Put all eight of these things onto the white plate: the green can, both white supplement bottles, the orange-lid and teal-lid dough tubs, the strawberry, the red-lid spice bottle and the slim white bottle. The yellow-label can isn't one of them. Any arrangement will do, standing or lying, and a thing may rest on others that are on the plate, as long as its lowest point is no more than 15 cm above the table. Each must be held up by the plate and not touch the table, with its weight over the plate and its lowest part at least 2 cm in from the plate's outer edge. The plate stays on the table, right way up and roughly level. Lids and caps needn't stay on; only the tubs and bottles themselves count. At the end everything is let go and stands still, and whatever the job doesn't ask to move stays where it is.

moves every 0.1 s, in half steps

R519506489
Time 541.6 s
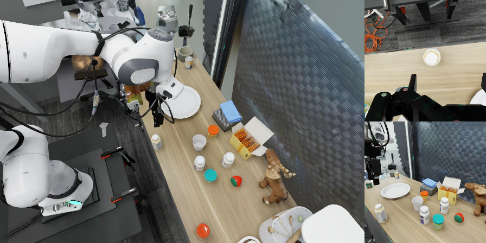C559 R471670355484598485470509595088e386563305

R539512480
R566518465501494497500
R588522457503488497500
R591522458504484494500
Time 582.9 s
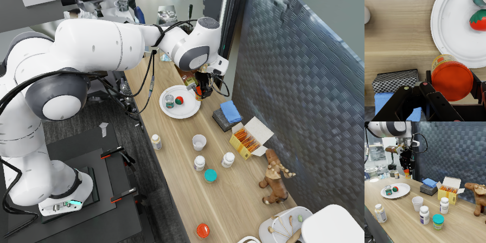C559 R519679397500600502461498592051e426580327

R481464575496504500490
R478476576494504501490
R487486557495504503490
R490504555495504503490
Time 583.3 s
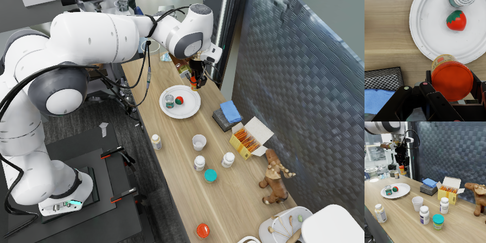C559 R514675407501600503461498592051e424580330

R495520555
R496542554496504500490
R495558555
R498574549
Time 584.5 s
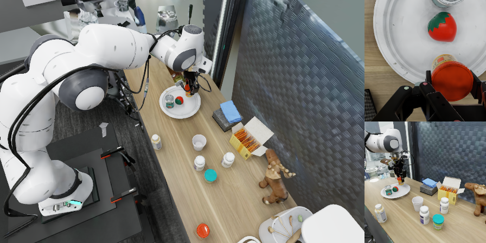C559 R509701417500600501462499592051e430589338

R505528506
R504524505
R504524505
R504524505497502499490
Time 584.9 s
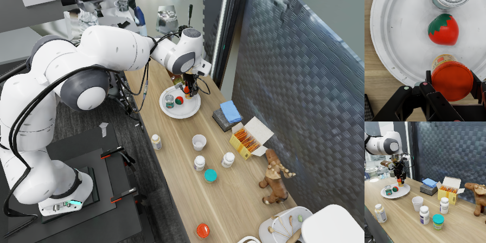C559 R508704416500600501462499592051e430589339

R504524505
R507524506
R508518507
R508512507
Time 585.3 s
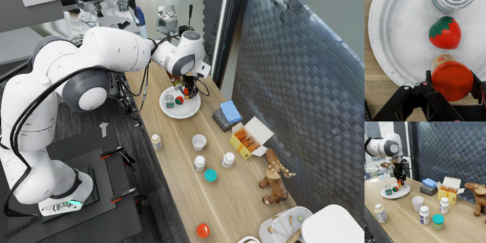C559 R507706416499600501462499592051e431590339

R510508508
R510506508
R510506508
R510506508
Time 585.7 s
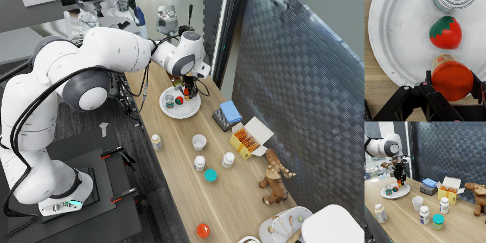C559 R508707416499600500462499592051e431590339

R509504509
R507504510
R507502510
R507500506
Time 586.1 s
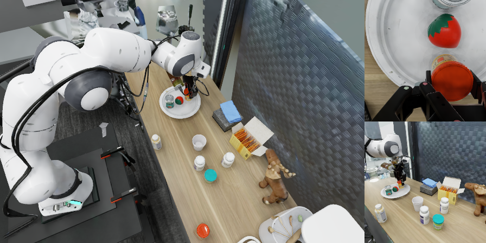C559 R508707417500600500462500593051e431591340

R506498504
hold
hold
R498498496
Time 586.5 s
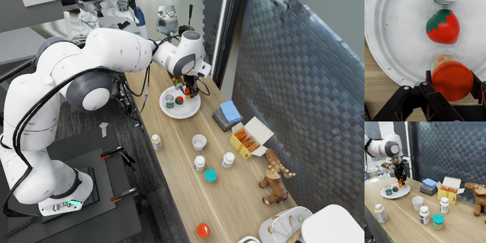C559 R509707418501600501463500593051e432592340

R497500495
R496500495
R496500495
R496500495
R496500495
R496500495
R497498497
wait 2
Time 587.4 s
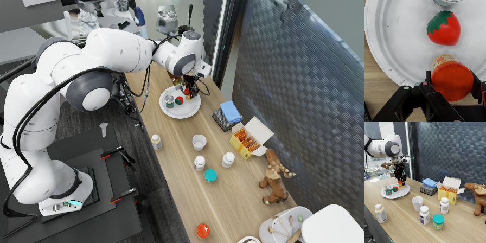C559 R509708417500600500463500593051e432592340

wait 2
R504504500
R509512505
R509518505
R509522505
R510520507500500500515
R510516507500500500515
